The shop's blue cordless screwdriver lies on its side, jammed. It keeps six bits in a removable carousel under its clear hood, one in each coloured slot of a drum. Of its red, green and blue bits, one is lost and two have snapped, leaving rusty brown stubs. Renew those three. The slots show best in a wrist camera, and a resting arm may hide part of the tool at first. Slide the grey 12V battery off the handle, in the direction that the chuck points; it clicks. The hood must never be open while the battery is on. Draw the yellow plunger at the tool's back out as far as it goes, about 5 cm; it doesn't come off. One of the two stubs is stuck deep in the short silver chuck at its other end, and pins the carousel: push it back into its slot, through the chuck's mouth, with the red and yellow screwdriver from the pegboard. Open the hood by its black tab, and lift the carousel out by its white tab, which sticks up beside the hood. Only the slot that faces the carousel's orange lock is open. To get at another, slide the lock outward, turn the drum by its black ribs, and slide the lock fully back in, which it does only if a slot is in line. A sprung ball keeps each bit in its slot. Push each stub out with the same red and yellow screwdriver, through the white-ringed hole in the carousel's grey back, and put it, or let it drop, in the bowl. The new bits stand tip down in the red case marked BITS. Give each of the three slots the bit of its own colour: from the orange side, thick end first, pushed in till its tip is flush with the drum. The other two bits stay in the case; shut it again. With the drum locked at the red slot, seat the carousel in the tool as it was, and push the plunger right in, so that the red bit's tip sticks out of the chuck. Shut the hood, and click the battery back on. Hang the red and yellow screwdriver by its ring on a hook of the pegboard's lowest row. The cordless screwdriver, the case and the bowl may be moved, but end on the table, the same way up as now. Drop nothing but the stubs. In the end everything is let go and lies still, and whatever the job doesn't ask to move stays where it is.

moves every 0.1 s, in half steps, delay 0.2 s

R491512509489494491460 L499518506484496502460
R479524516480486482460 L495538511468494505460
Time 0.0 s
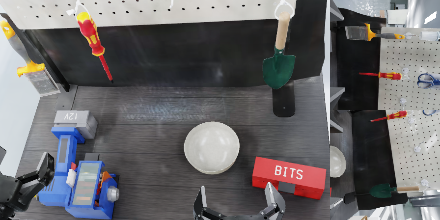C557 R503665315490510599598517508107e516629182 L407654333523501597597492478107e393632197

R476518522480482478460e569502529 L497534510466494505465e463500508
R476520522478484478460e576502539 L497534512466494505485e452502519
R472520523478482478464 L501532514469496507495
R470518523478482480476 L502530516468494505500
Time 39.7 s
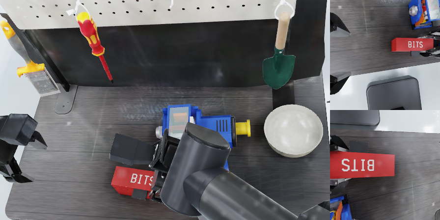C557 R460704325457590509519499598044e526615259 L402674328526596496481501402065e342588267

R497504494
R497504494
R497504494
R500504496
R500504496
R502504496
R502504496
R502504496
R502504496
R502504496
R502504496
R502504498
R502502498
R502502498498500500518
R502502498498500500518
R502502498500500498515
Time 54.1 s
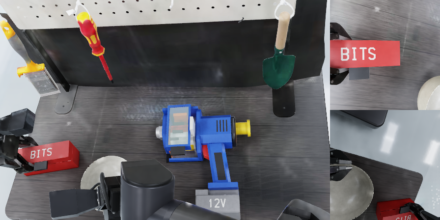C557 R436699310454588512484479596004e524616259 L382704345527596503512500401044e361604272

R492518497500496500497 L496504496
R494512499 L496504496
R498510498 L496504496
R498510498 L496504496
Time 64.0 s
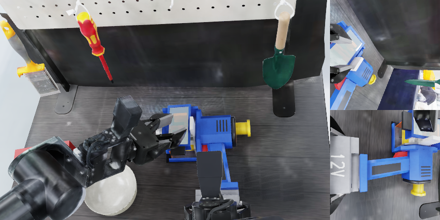C557 R493706313501588547600500498088e520634217 L473689354567549557565500424041e391625260

R448498501500498502507 L491526487494500505500
R430498501e490500517 L493526487494500505500
R434498501e496498520 L493524487
R454500501 L493524487496500504500e491494507
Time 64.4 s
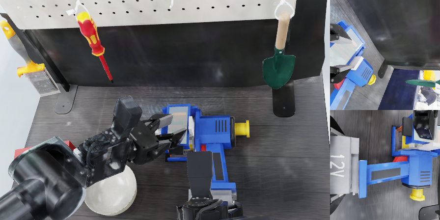C557 R485705313501588547600500497088e517634218 L473689354566549557565500424041e390625261

R460500500 L493524487496500504500e491494509
R470500499 L493524487494504505500
R478500500e516496517 L491524487494502505500
R480500500e522496520 L491524487496500504500
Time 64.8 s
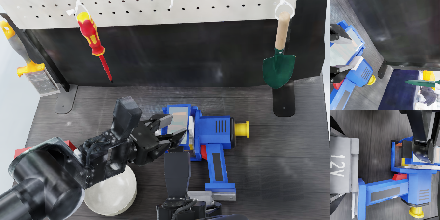C557 R478705313501588547600500498089e516634221 L473689354566548557565500424041e390624261

R486500503 L493524487496500504500
R484498504 L493524489494500505500
R484496504 L493524489494502505500
R482496504e512496517 L491524489494502505500
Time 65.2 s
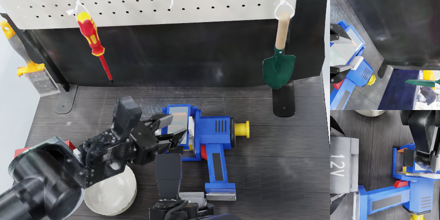C557 R475706313501589546600500498089e518634223 L473689354566548557565500424041e390624262

R482498504e516494521 L491524489496500504500
R494498505 L491524487496500504500e493494509
R496498502 L491524487494500505500e493494509
R500498504 L491524489495502507500
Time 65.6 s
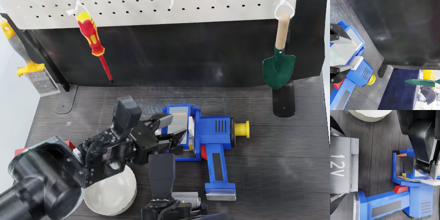C557 R472706313501588547600500499089e519633225 L473689354567548557565500424041e389624262

R500496504 L491524489494500505500
R500496504 L491524489494500505500
R500496502 L491524489494500505500
R500496502 L491524489494500505500
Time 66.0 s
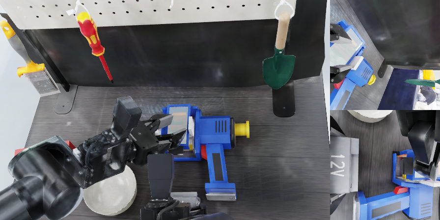C557 R472706313501588547600500499089e519633225 L473689354567548557565500424041e388623263

R498498502 L491524489494500505500
R498498502 L491524489494500505500
L491524489494500505500
R498498502 L491524489496500504500
R498498502 L491524489496500504500
L493524489494500505500
L493524489494500505500
L491524489494500505500
R494506503500500500490 L495496492494500505500
R490514501 L500466496494500505500
R492512499500500500519 L487444489500502504500
R498506498500500500519e516496515 L476432482506502501500
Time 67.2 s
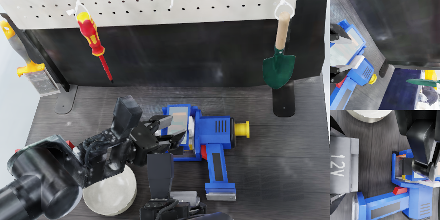C557 R471707314501588547600500498089e519633226 L473688353565552555565500424041e385623263

R500504496498500500515e522494516 L467440473504502504500
R508504499500498496505 L480466478
R504504498 L478464482513506511520
R506504495 L468458477522510522520
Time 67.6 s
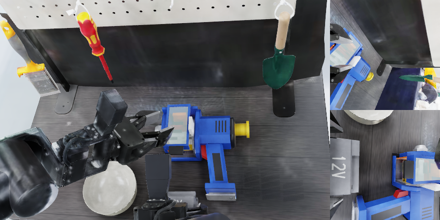C557 R470707314500588547600501498107e520632228 L468675349565551556564504423041e373620261

R506478483 L472464479522510520513
R507450471e537496488 L482474486520508516500
R507438467500498498500e541494486 L485482487516508517500
R506462479 L491488491509506509500
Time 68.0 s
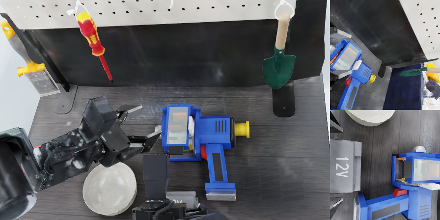C557 R470702311500588547600501498107e522632227 L462668346561551561558524422060e365617260

R514476501501484490500 L487482491516506515500
R536476517502474480500 L479476488524510522500
R544472534506472477500 L477468486525512526500
R538480536506470477500 L475470488525512528500
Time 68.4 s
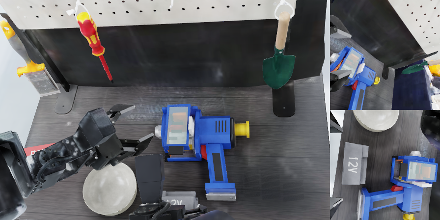C557 R473694311503588548599492509107e528630229 L459664344559549564550541423060e361614260

R540484538506470475500 L479466490525512526500
R542486538506470475500 L477472490525510526500
R542488536506470475500 L477470492525510528500
R542488536506470475500 L477472492523512528500
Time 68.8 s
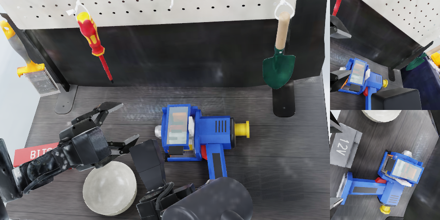C557 R481690318505585553592476530107e535625238 L453658342554548569534563430060e355609261

R540492536506470475500 L480468496523512528500
R542494536506470475500 L478472498521510530500
R544498534504470476460 L480470498521510530500
R546500536504472476460 L478470500521510530500e489478509
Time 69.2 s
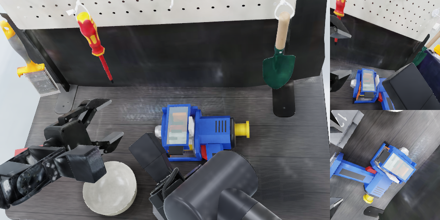C557 R488688326507581558578460548107e540618247 L448652342549547574513580441060e351603263

R544502536505472473463 L480474502521510530500e491480511
R542504534505470473482 L480478502519508530500
R542510534504470476495 L482478504519508532500
R546512536504472476500 L484476506519508532500
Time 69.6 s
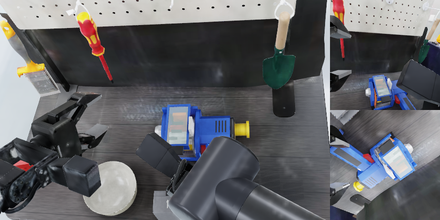C557 R495689333507578562557446561063e545611254 L443646342544545578491588454060e349598266

R548514533506472475500 L485480508517508532500
R546514534506470475500 L487480509517508532500
R547518531503472474500 L487482513517508532500
R548516533503472474500 L491484513517508534500
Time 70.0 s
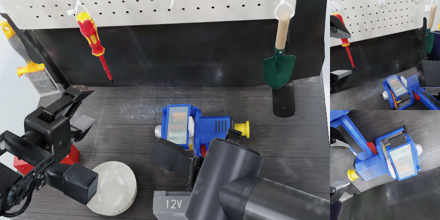C557 R502691341505574567533435569063e547604259 L440641344538543582467589468060e349592271

R546516534504472476500 L490486517515508535500
R544516534506472475500 L492486517515508535500
R530512517503484486500 L492486521515506535500
R514506503499496494500 L494488521515506535500
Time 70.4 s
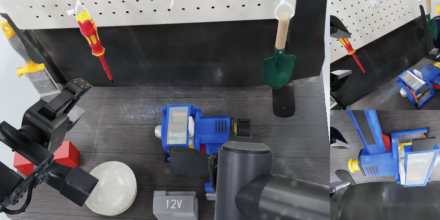C557 R510694348503571571505429570063e548599262 L438638346532542585444581481060e351586276

R506502499 L494488523516506537500e514478519
R506502499 L496492522514508537500e514480517
R504502500 L496494524512506535500
R506502499 L498492524512506535500
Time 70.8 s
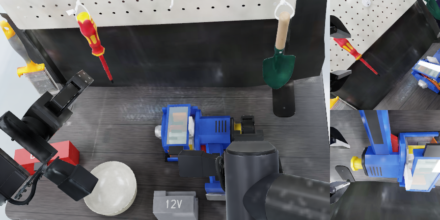C557 R511694349503571571502429570063e548598263 L437636350526541588424565492060e355581281

R506502499 L503492526514506537500
R504502500 L501494526512506537500
R504502500 L503496528510506537500
L503494530512504537500
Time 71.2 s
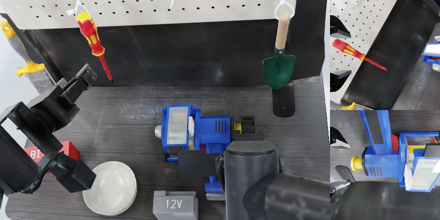C557 R512694349503571571502429570063e548598263 L438635354519540590410543500060e359575285

L505494526511504533500
L502496522509504527500e517486512
L502496520506504523500e513490509
L502496518506502521500
